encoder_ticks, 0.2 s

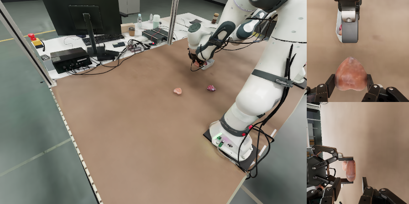R joints 3 62 59 -101 2 178 22, 462 149 152, -1 83 -56, 1 -56 -83, 44. L joints -3 13 -24 -135 -55 151 112, 463 222 114, 0 -53 -85, -100 -1 1, 59. Camera -2 1097 673, 48 -46 -75, -63 -78 8
2077,2758,2720,902,2067,4071,2296,44,2012,2191,1772,507,1423,3768,3321,59

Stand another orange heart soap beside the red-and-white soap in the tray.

2079,2763,2722,902,2067,4078,2299,44,2011,2195,1766,509,1400,3770,3341,20
